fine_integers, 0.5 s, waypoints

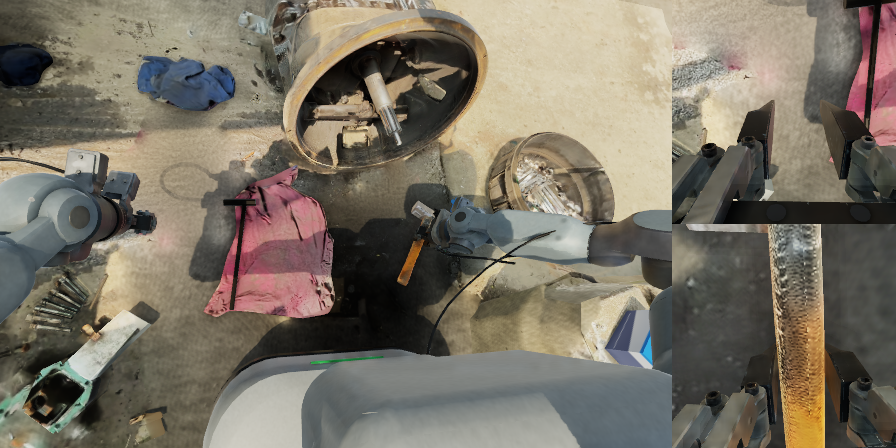R 333 -306 3, 7 -4 -100, -48 -88 0, 28. L 332 399 275, 20 -10 -97, -13 -99 8, 30. Camera 150 196 1028, 22 -23 -95, -6 -97 22
33333,-30580,290,30216,-7745,1130,2828,33160,39867,27518,30291,-1836,3210,3048

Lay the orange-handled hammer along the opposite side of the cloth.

33178,-30007,3191,30215,-7735,1113,0,33156,39850,27529,30290,-1829,3199,3058
